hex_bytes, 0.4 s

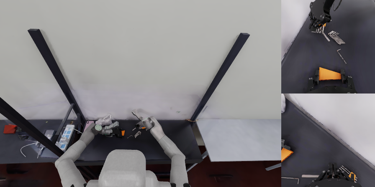R -8 1101 638, -36 82 44, 75 -3 66, 5. L -146 1132 556, 80 58 18, 21 0 -98, 56. Camera 1151, 2 72 70, 100 -3 0

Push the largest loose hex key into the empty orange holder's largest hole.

80F6F28B7613815AE6FFF7ED7EF8198647FD7C3678
